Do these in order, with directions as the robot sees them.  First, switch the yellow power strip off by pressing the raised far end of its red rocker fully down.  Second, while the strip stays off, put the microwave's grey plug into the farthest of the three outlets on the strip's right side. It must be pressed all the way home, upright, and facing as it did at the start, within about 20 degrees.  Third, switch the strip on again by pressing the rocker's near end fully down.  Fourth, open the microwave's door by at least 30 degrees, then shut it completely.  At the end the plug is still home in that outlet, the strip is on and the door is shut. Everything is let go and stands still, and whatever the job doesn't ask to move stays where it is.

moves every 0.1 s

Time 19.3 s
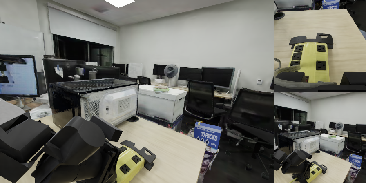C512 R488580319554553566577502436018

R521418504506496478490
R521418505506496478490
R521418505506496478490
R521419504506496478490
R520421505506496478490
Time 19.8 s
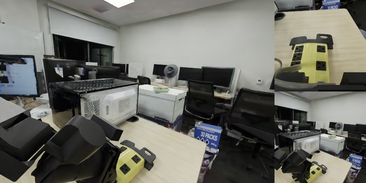C512 R488578319553552567577503436018

R520423505506496478490
R520439508502498485490
R499499511497500509490
R483570507495502530490
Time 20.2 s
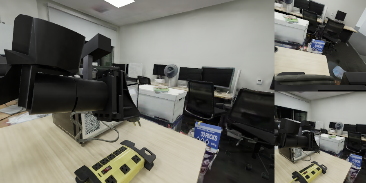C512 R503528320568516571572470438018

R475617505494503542490
R471636503493503546490
R472634502493503545490
R473628501494503542490
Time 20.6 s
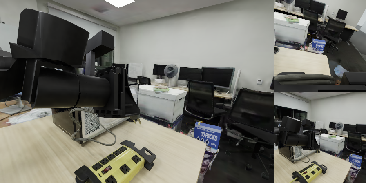C512 R502529320567519571574473438018

R474622501494503540490
R474615500494503538490
R474602498495503534490
R475581496496502528490
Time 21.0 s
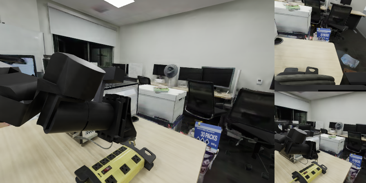C512 R500550322563535569577485437018

R484562505495503527490
R495544516495503525490
R507530528496502518490
R513518531498501511490
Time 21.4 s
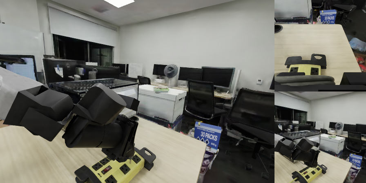C512 R500565325557549566577496436018

R512513527500501507490
R509509516500502506490
R507508511501503506490
R505506509501502505490
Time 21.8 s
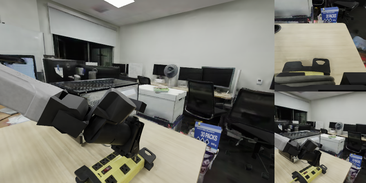C512 R504570333556552565577498436018

R504504511501502504490
R503504512501501504490
R503502512501500503490
R503500509
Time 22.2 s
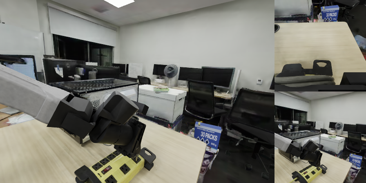C512 R505572337555552565577499436018

R502500507
R501500507
R502501508
R502499508
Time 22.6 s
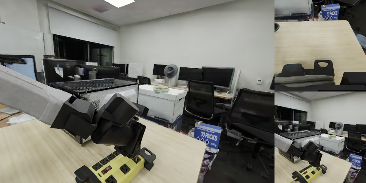C512 R505574338554554565577500436018

R503497506
R503494504
R504492503
R504492503
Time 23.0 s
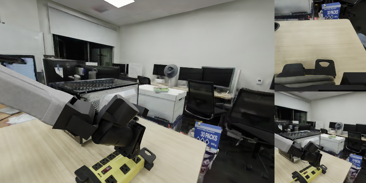C512 R505575339554554565577500436018

R504491503
R503493502
R500497501
R497502501
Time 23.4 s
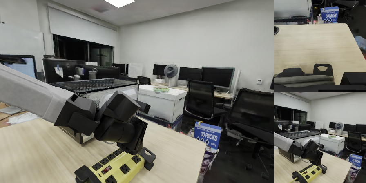C512 R507572339556552565576499435018

R496505500
R496505500
R496504500
R497503500
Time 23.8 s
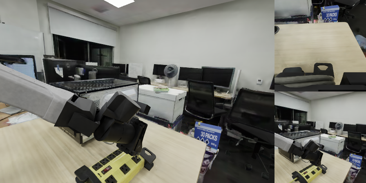C512 R506573339555552565576500435018

R498502500
R498501501
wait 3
R499502501
R498505502
R498507502500499500490
R498508502
R497511502500498500490
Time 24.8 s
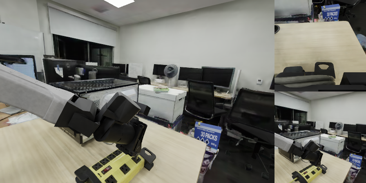C512 R506574339554553565576501436018

R497513501
R497514501
R497515501500498500490
R499512501
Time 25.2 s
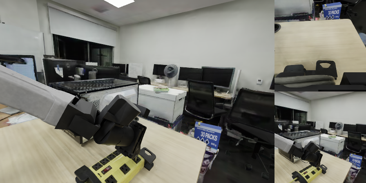C512 R505575340553554566577503436018

R501509501
R502506501
R503506501
R504506501
R505506501
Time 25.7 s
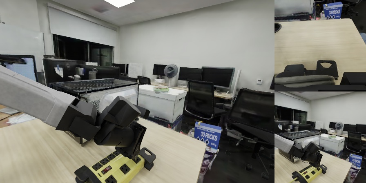C512 R505576340552554566577503437018

R506506502
R506506501499499498490
R504506501
R501506500
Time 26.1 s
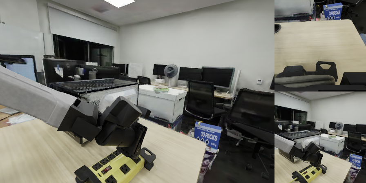C512 R506576340552553567578503437018

R500506499
R499507499
R499507499
R499506499
R499506499
R499507499
R499506499
R499506499
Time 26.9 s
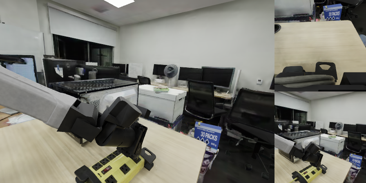C512 R506576340553552567578502437018

R498506499
R497506499
R497505499
R497504499
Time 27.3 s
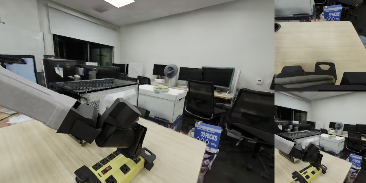C512 R506577340553552567578500438018

R497504499
R497504499
R497503499
R497503499
R497503499
R497503499
R497503499
R497503499
R497503499
R497508499501502503490
R497514499503503502490
R494520499505503502490
R492524498506503503490
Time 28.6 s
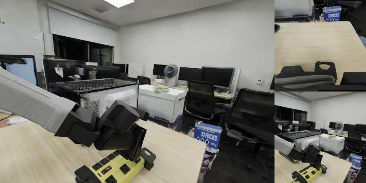C512 R506578340555549568577501437017

R489533499503502505490
R484542499499501508490
R475559498495501516490
R467578497491501523490
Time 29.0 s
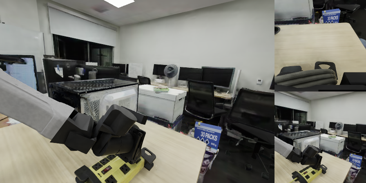C512 R506579340556546569577502436017

R456596495488501529490
R446612494486501534490
R446607493488501531490
R445606493490501529490
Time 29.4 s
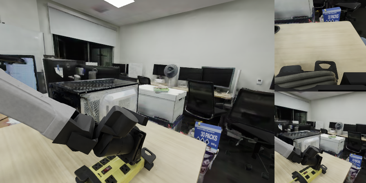C512 R506580341555547569577503436018

R445606493491501529490
R447604493493501528490
R459581494494501523490
R470559496494501518490
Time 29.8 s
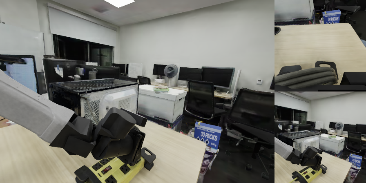C512 R506580341556544570577502437018

R482537498494501512490
R492518499495501507490
R496506500496501504490
R500495500497501502490
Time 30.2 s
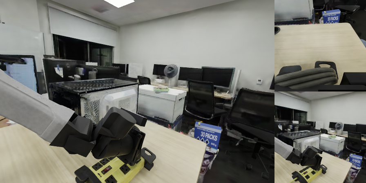C512 R506580341556545569577502436018

R499497499497501502490
R499497499497501502490
R499497499
R499497499
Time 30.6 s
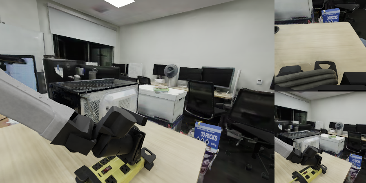C512 R506580341557546568576502435018

R499497499
R499497499
R499497499
R499497499
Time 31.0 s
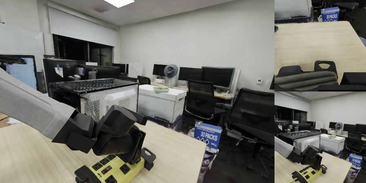C512 R506580341557548567576501435018

R499497499
R499497499
R499497499
R499497499
R499497499
R499488500500499500540
R500478500500500500540
R497477494499500500540
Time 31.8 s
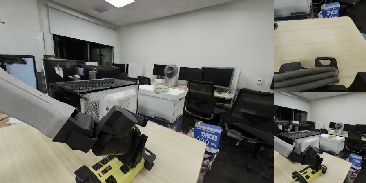C512 R504582340555552566575504434052

R499470490500499496531
R489470477501499493512
R479470463502499491507
R475471456503499488500
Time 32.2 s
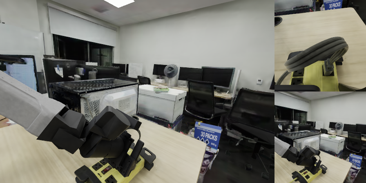C512 R495583334550557565575508435074

R484470453504499484500
R494471461504499481500
R499473469503499480500
R506476480502498481500
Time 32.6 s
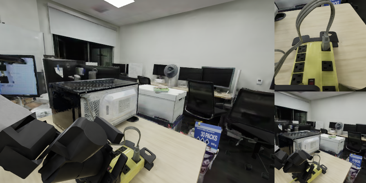C512 R485583322551554567575509435074

R511478486501499483500
R515478490501499484500
R516478490500500485500
R516478490499501486500
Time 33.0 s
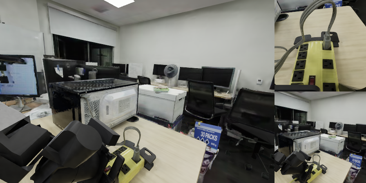C512 R485583322551552568577508436074

R516478490499501486500
R516478490499501486500
R516478490499501486500
R516479491500502487500
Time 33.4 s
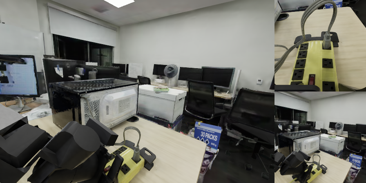C512 R484582320552551568577506437074

R517479493500502488500
R516480497500502489500
R515481500501501491500
R512483504501500492500
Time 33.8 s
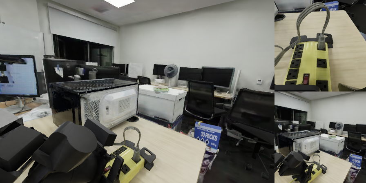C512 R487581318556549567576501435074

R508486505501499494500
R505490505501499496500
R503494504
R501497503
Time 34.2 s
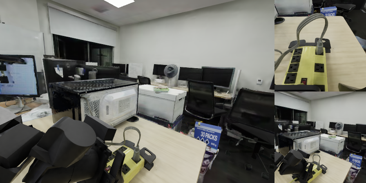C512 R489578318558546567576498435074

R500499502
R500499502
R500499502
hold
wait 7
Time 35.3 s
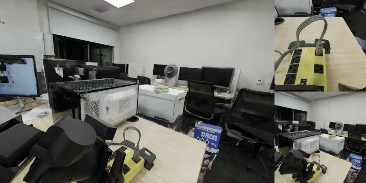C512 R489577318559546567576498435074

R499501501
R498502501
R498506502500500503500
R497511503500499504500
R496514503500499505500
R495519502500500506500
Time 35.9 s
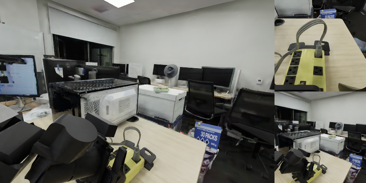C512 R490576319559545567576497435074

R493524501500500507500
R492527501500500508500
R491529500500500508500
R491531500499500509500
R490533499499501509500
R489534498499501510500
R489534498499501510500
R489533498499501509500
R489533498499501509500
R489533498499501509500
R489533498499501509500
R489533498499501509500
R490529498499501509500
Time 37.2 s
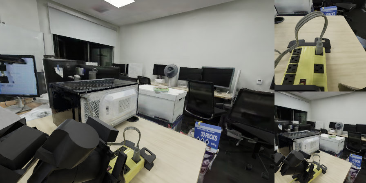C512 R490580319558547567576499435074

R491521498499501507500
R492515498499501505500
R492515498499501505500
R492514498499501505500
R492514498498500505500
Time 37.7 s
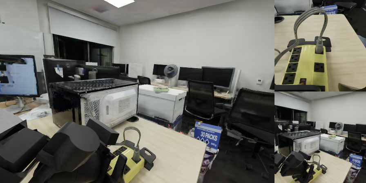C512 R489581319558547567576500435074

R493514498498500505500
R493514498498500505500
R493513498499500505500
R493513499499500505500
R493513499499500505500
R493513499499500505500
R493513499499500505500
R493513499499500504500
R493513499499500505500
R493513499499500505500
R493512499499500504500
R493512499499500504500
R493512499499500504500
R493512499499500504500
R494502499499499502500
R495492499500499500500
R494487496500499498500
R493481493500499496500
